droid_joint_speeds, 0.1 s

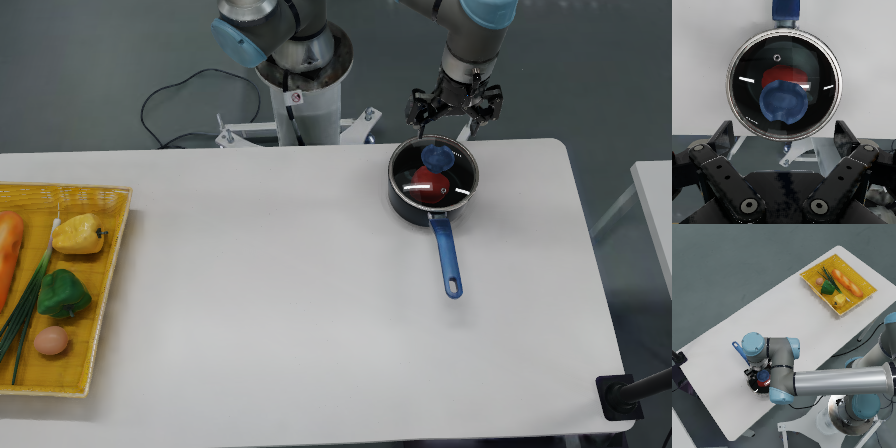R joints 169 -88 -109 -74 89 47, 222 425 210, 0 0 -100, 53 -85 0, 88. Camera 821 528 1009, -40 -21 -89, -47 88 0

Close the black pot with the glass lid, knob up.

[0.00, 0.00, -0.01, 0.01, 0.00, 0.00, 0.00]
